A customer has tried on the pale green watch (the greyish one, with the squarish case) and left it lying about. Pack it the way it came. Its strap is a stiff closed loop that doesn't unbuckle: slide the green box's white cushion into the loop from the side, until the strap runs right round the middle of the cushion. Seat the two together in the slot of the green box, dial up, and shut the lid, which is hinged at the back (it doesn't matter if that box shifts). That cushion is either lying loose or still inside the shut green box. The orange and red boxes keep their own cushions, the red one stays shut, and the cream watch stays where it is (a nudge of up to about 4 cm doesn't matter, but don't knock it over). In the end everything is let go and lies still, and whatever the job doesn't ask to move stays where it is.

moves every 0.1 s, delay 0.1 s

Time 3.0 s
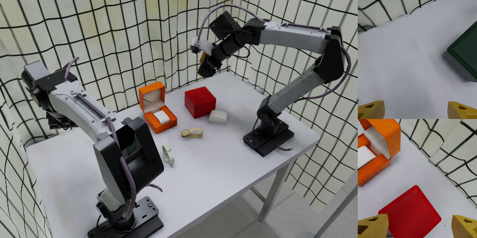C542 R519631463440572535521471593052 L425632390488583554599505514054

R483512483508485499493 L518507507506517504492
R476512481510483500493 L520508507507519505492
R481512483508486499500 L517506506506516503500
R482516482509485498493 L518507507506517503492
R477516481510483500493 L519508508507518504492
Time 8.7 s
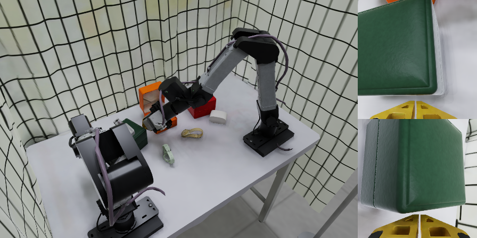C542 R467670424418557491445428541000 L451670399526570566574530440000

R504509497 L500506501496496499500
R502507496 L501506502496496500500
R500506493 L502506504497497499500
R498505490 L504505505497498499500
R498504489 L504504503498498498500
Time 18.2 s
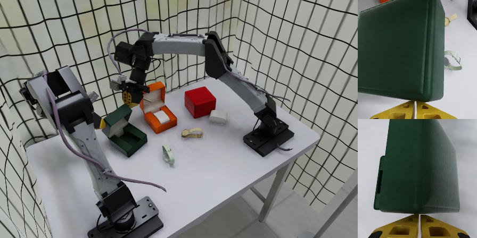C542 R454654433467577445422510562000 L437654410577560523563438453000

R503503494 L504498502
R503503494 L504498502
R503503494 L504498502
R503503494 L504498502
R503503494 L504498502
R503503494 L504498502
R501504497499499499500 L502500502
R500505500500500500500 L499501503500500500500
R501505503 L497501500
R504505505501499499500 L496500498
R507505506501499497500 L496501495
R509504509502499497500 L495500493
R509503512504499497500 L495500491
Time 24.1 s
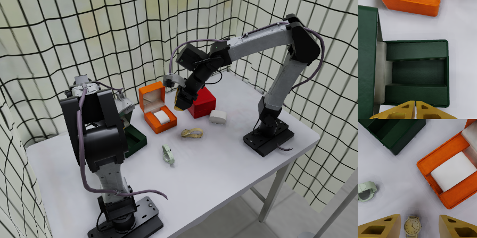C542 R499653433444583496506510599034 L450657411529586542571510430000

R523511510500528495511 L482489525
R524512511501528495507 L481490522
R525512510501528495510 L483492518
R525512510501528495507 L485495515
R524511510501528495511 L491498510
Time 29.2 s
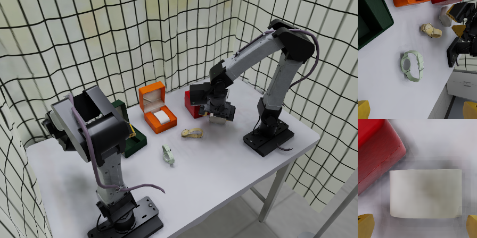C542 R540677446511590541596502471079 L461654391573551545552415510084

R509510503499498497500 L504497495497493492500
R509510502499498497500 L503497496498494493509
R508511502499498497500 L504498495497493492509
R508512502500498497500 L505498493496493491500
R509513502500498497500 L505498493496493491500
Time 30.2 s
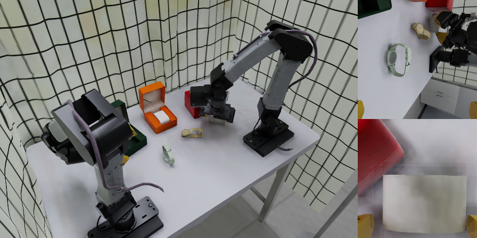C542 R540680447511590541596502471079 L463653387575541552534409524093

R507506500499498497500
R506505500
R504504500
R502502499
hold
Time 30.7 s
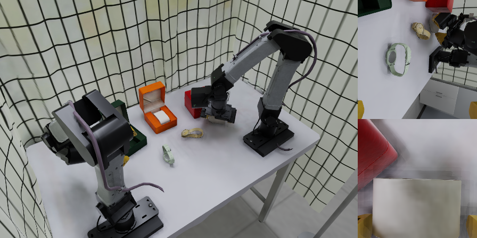C542 R542682448512590541596499473079 L464653387574541552533409525093

hold
hold
R498500499500500500494
R497500500500500500494
R497500500500500501474
R496499500500500501477
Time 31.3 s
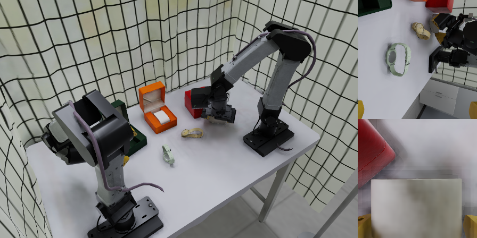C542 R542682448513590541596498473069 L464653387574541552533409525093

R497499500500500501488
R497499500500500501491
R497499500500500501491
R497499500500500501491
R497499500
R497499500
R497499500
R498499500
R498498500
R498498500
R498499500
R498498500
R498499500
R498499500
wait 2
R499491498
R498483496
R495479493500496501490
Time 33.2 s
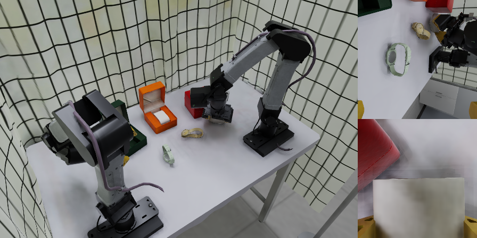C542 R541681448513590541596499473060 L464653387574541552533409525093

R493479491500493502490
R491482487500486502490
R490485486500481501490
R489486485500478500490
R490486485501476499490
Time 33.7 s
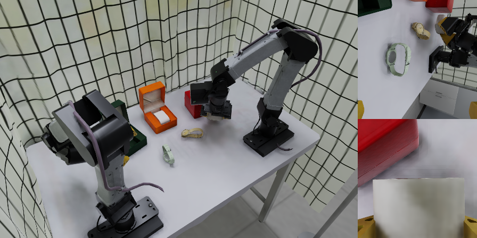C542 R537674444505591542599501486060 L464653387574541552533409525093

R490487486501476498490
R491487487501476498490
R491488488502477499490
R491489487502476499490
R489490487502476499490
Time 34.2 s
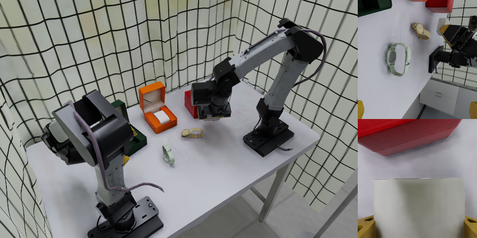C542 R533670438493591541599500516060 L464653387574541552533409525093

R489490487502475499490
R487491486501474500490
R486491485501474501490
R487493484501473500490
R487494482501472499490
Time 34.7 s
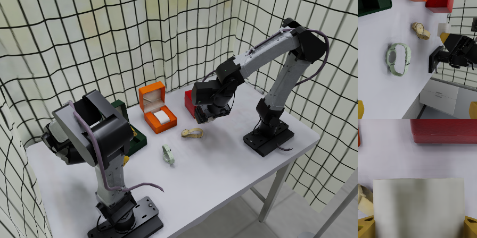C542 R528667433481590538590499545060 L464653387574541552533409525093

R487495482500472499490
R487495481500471499490
R487496480500470500490
R487497479500469500490
R489498480501470499490
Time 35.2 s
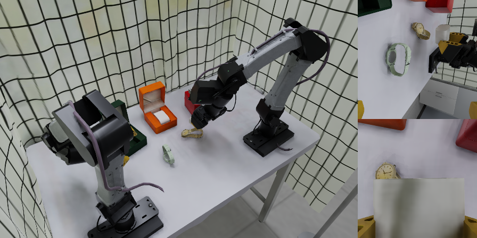C542 R522666427469590530570500572060 L464653387574541552533409525093

R491500480501470498490
R491501480501470498490
R491502480501471498490
R492504479501471498490
R492505479500471497490
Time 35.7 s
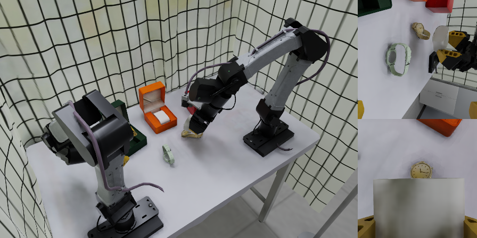C542 R516665421460590519542500591060 L464653387574541552533409525093

R493506479500472497490
R493506480500472497490
R491504480500474498490
R491504481500474498490
R489503481500474499490
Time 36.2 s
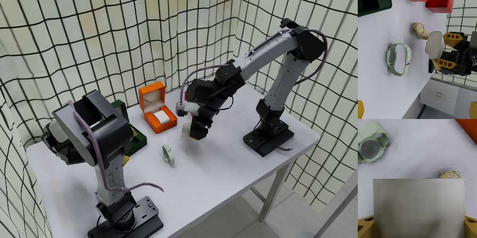C542 R513667415458591506511498599060 L464653387574541552533409525093

R489503480499474499490
R490503481499475499490
R491503483499478500490
R492502486498481500490
R495501490498486500490
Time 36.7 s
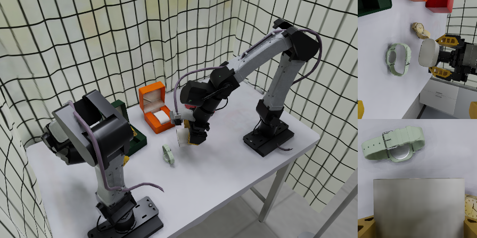C542 R509669409459591495482497598060 L464653387574541552533409525093

R495501490498488500490
R495501489498488500490
R494501489498487500490
R493501489498487500490
R495500491498490500490
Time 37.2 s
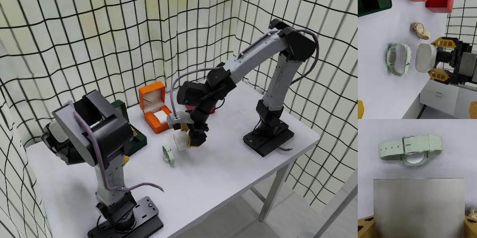C542 R507669406460591489467497594060 L464653387574541552533409525093

R497500493498493500490
R498500495498496500490
R498500496498498500490
R498500497
R498500497
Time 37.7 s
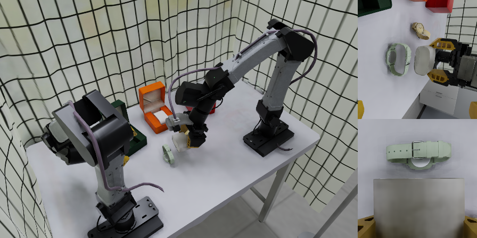C542 R506669405461591486461497592060 L464653387574541552533409525093

R499500497
hold
hold
hold
hold
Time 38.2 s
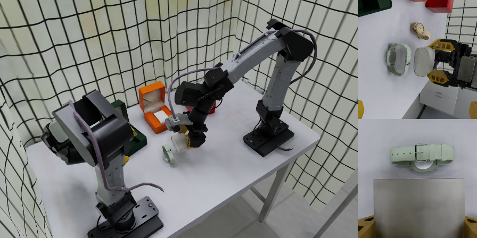C542 R506669404461591484460499592060 L464653387574541552533409525093

hold
R499508501
R499517501
R502517502
R509523504502500497490
R512526505502500497490
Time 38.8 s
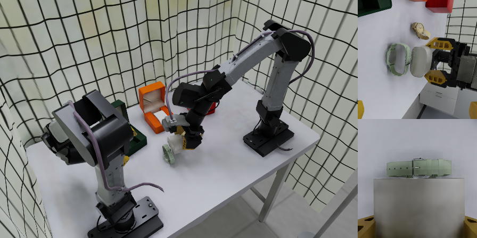C542 R502670403457589483461498592060 L464653387574541552533409525093

R513525505502500496490
R514524505502500495490
R512521504502500496490
R512520504502500496490
R511519504502500495490
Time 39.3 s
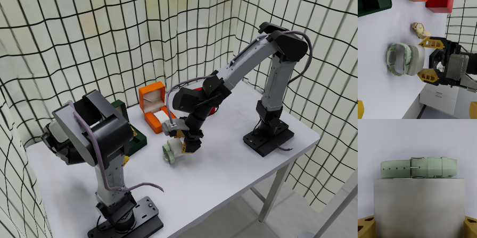C542 R502675403456588483461498592060 L464653387574541552533409525093

R508517503502500495490
R506515501502500496490
R502510500502500497490
R502506500
R502504500
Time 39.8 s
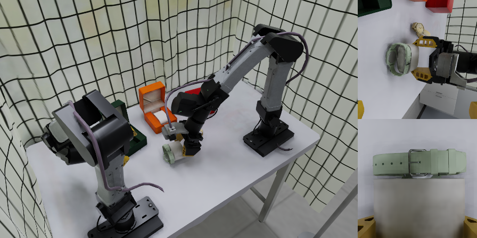C542 R502679403460590484460499592060 L464653387574541552533409525093

hold
hold
R501501501
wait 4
R501502501
R500502500
R499502499
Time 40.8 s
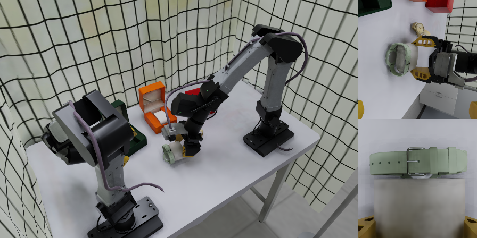C542 R502680404460590485461498592060 L464653387574541552533409525093

R497501498
R494500497
R493500496
R495500497
R498500497
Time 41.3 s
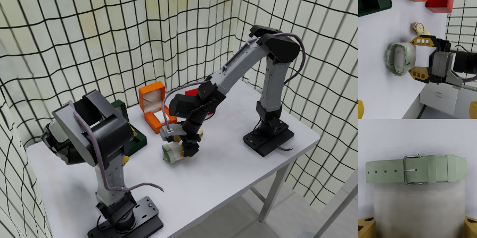C542 R501680403461591485461498592060 L464653387574541552533409525093

R499499497
R500499498
R500499498
R500500498
R500500498
R500500498
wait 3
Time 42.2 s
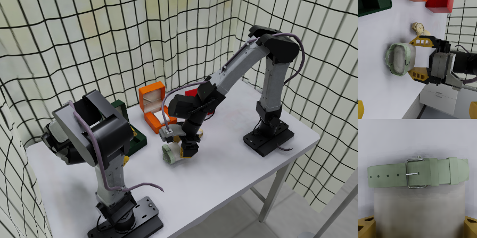C542 R500680403460591485460498592060 L464653387574541552533409525093

hold
R499499500499498501490
R499499499499495502490
R498499499499496502490
R498501499500496501490
R497501498
R494501497
R492499496
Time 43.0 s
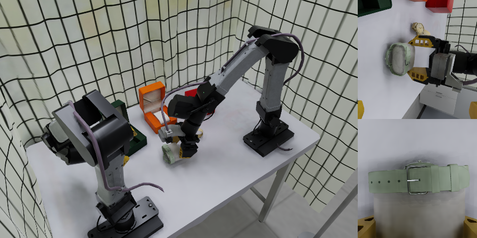C542 R499680403459590484459497591060 L464653387574541552533409525093

R492499496
R494500496
R495500495
R495500495
R496500496
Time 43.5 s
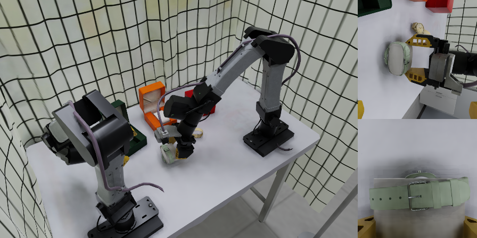C542 R496680401459590484459497591060 L464653387574541552533409525093

R498500497
R500500498
hold
R501500498
R502501499
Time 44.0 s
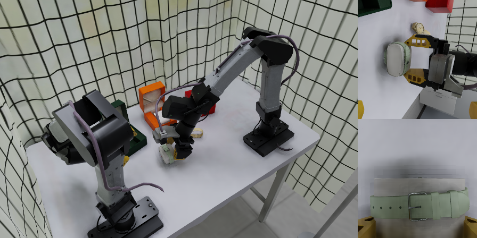C542 R494680401459590484458497591060 L464653387574541552533409525093

R502500499
R502501499
R502501499
hold
hold
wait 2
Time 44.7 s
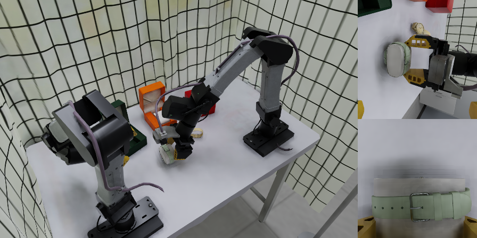C542 R494680400459590483457497590060 L464653387574541552533409525093

hold
R500494500499501499490 L500494501
R500487501 L500489501501499500500
R498474502494505499490 L499485503
R495462505489509499490 L498482506502498500500
R492453506485513500490 L497480509502497500500
R488448508482516501490 L498478510502497500500
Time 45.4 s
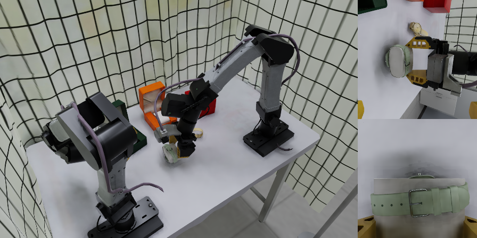C542 R498676401467592481459504591060 L464651387574542554534409524093

R489450508480518501490 L499478511502496499500
R492453508478518500490 L500478512501496498500
R493456508477519499490 L500478513501496498500
R494457508477519499490 L500478515502496498500
R494459507477518500490 L501478515502496497500
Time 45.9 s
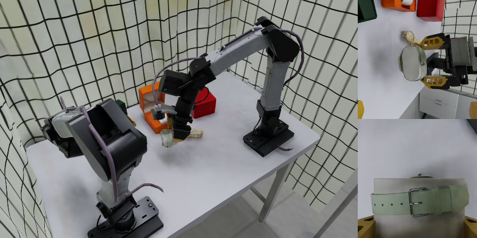C542 R495662404466588467479527594060 L464645390570541558534409523093

R495460507477518501490 L502478515502496496500
R495460507477518501490 L503477516502496495500
R496460508477518502490 L503477516502496494500
R496461508477518502490 L505477516502496493500
R497462508477517503490 L506478515501496492500
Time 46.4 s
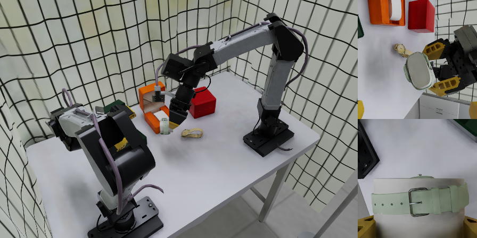C542 R494651408458578454499551586060 L463640395566538565535408518093

R498466508477517503490 L509481514500496490500
R501471508476517502490 L511485512499496488500
R504477508476517501490 L513489510497497485500
R505480509476516500490 L513491510495497484500
R506480509476516501490 L514493510495498483500
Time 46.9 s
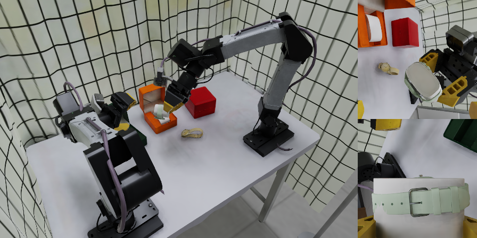C542 R491639411442561446510572569060 L464632403563528572534406508093

R506480509476516501490 L514494510495498484500
R506482509476516501490 L515495510494499483500
R506484509476516501490 L514496511494499484500
R506487510476516501490 L514498512493499484500
R506489511476516502490 L513500514493498485500
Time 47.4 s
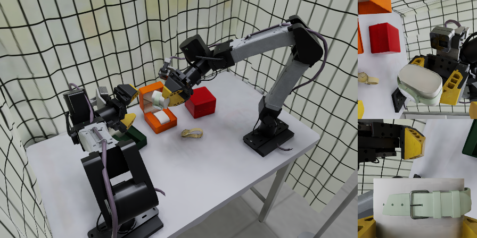C542 R489631414427539445512588546060 L468626408566515574524403498093

R505491512476517502490 L512502516493497485500
R505493513476517502490 L511505517492497486500
R504496514478517501490 L510507517491497486500
R502499515481516500490 L508506516492496488500
R502501515484514500490 L507506514493496490500
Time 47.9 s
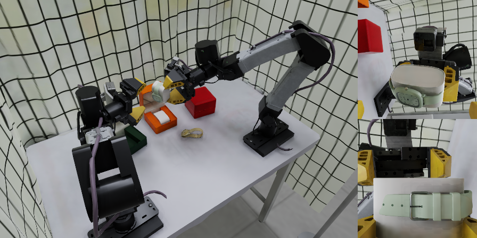C542 R489625416415517450506597521060 L474623413569505572513401494093

R502502512488511499490 L503507511494496493500
R502502512490510500490 L503507510495496494500
R502501511491510501490 L504507510496497495500
R501501512491511502490 L506506511496497495500
R501503512491511502490 L506506511496497495500
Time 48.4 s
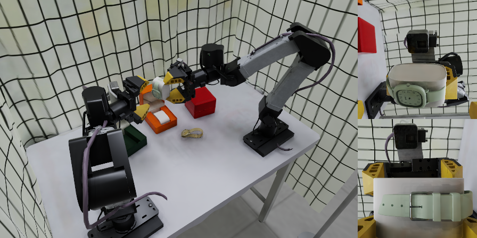C542 R489623419410507457504600509060 L477623415569501572507400495093

R501504511491510502490 L505506510496497495500
R501507508493508499490 L502507509496497496500
R501510506495506497490 L500507507496497497500
R501508505496504498490 L500506506496497497500
R502507505497504498490 L500506505497497498500
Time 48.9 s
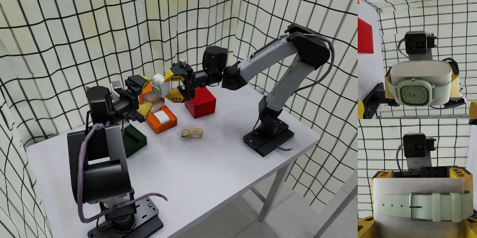C542 R489622421407501462500600503060 L478623417569500573505400495093

R502507505497503498490 L500506504497498498500
R502505504498503499490 L500506504497498498500
R501501503 L500504504497498498500
R501500502 L500503503
R500498501
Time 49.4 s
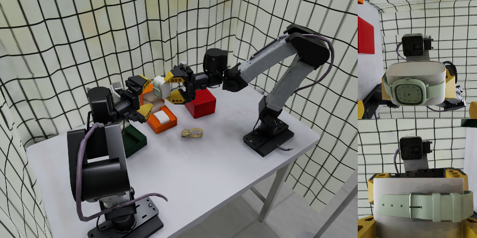C542 R489625422406502465502600500060 L478624418567500574503400498093

hold
hold
hold
hold
L506500504501501497500
L512500509501501494500
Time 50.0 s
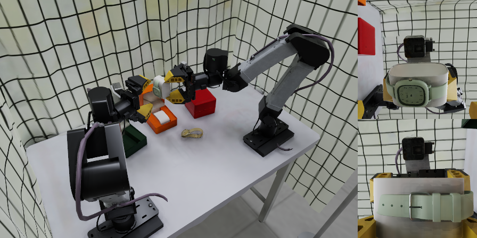C542 R489625422406502465502600500060 L478624418567500574503400497093

L509503508498501494500
L506505509496499494500
L506501509498499496500
L505501507499499497500
L503499508
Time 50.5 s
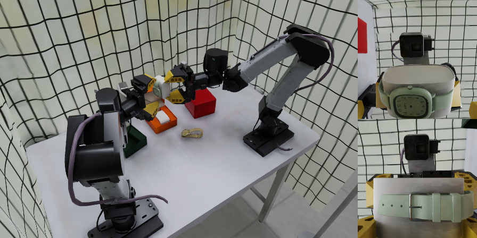C542 R489625422406502465502600500060 L483625421569496573497400497093

L503497508
L504497509
L504494510
L504491510
L503488511503499500500
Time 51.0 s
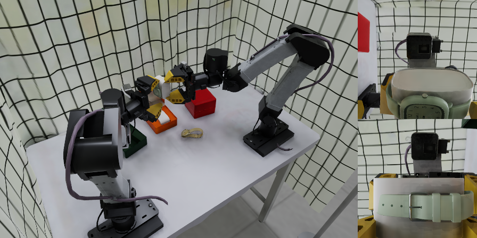C542 R489625422406502465502600500060 L485627423568497573495400500093

L502488510504499500500
L500488508504499500500
L499488507
L499488506
L499488506
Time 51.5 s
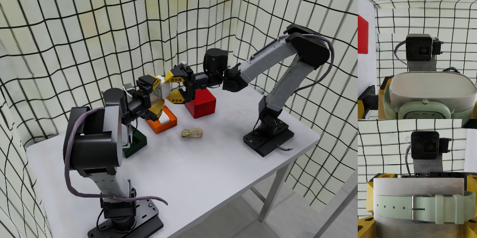C542 R489625422406502465502600500060 L486627424568496574495400500093

L499488506
L499490504
L500494502
L500497501
hold
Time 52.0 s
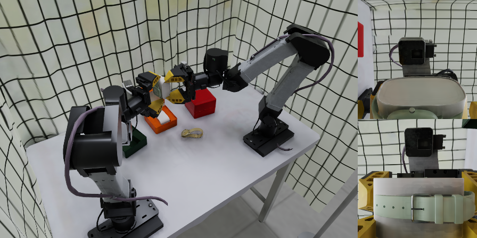C542 R489624422406502465502600500060 L486625426567495574495400497093

hold
hold
hold
L500500500499500500492
L501500500499501500492
L501499500500500500478
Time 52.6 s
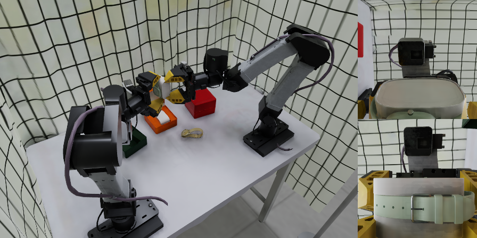C542 R489624422406502465502600500060 L486625426567495574495400498088

L501498500501500500482
L500499500501500500492
L500500500501500500494
L500500499500500500494
L500501500500500500494
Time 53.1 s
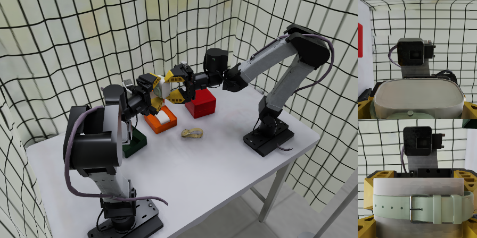C542 R489624422406502465502600500060 L486624426567495574495400497075

L500501500500500500504
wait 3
R500502500500500500505
R500503500
R500503500500500499526
R500505500500500499526
R500504500500500499515
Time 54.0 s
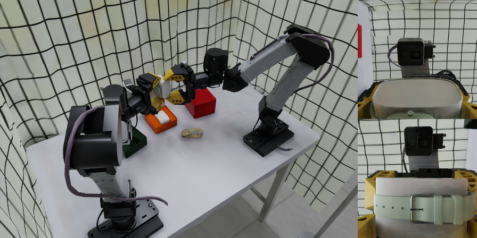C542 R489624422406501465501600500077 L486624426567494574495400497075

R500505500
R500505500
R500505500
R500505500
R500505500
R500505500
R500504500
R500503500
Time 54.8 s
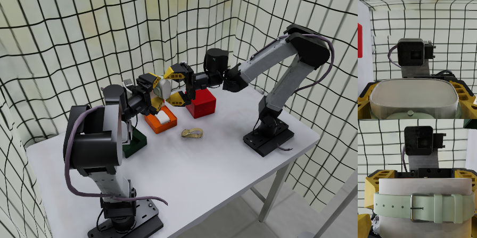C542 R489624422406501465501600500085 L486624426567494574495400497075

R500502500
hold
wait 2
R505501502500500500508 L497501496
R511500504500500500507 L495501493
R519499506500499500505 L494501493498502502500
